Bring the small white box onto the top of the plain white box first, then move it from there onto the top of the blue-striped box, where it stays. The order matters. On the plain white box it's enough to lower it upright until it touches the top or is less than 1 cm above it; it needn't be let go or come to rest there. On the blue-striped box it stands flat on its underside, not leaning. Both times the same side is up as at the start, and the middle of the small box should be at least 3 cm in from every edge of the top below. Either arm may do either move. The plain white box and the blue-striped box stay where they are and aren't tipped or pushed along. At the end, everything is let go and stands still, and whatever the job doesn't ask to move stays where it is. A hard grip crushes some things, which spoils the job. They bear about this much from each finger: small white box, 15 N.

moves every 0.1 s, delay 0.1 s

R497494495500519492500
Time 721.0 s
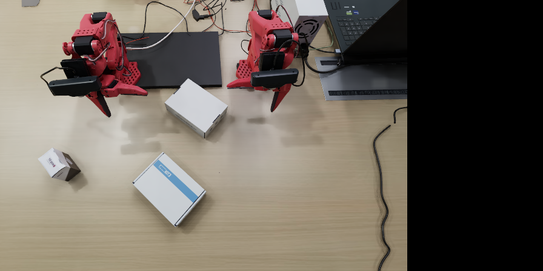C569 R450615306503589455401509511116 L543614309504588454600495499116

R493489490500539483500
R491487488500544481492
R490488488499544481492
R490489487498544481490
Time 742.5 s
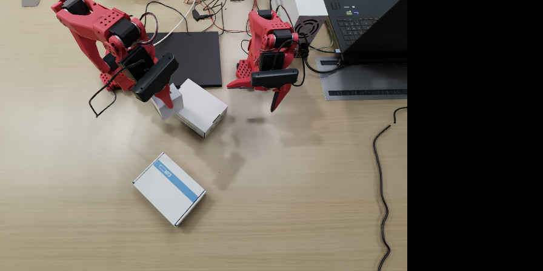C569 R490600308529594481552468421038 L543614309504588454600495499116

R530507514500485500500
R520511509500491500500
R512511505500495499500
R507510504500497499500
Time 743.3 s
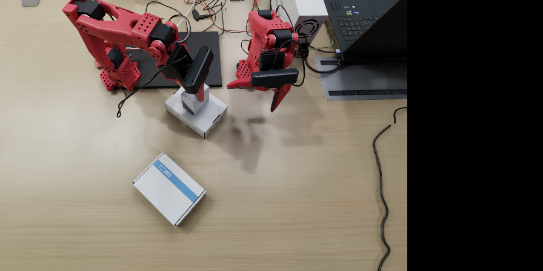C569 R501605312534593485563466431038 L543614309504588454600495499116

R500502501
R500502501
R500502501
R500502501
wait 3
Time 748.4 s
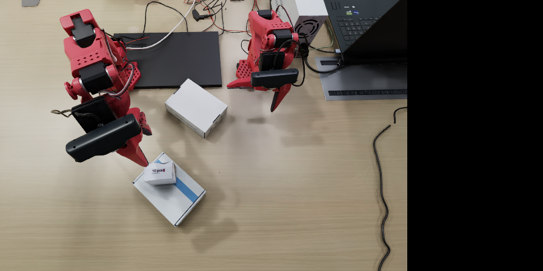C569 R478593273521587456502455411064 L543614309504588454600495499116

hold
hold
hold
hold
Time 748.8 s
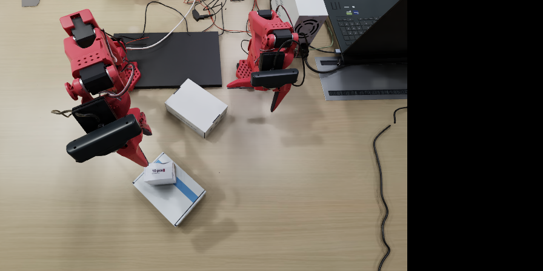C569 R478593273521587456502455411064 L543614309504588454600495499116

hold
hold
hold
hold
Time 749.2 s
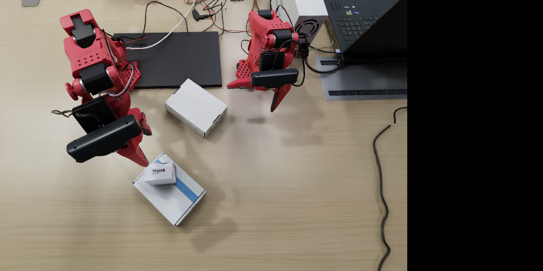C569 R478593273521587456502455411064 L543614309504588454600495499116

hold
hold
hold
hold
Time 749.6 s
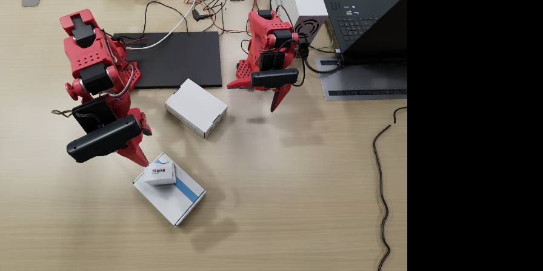C569 R478593273521587456502455411064 L543614309504588454600495499116

done
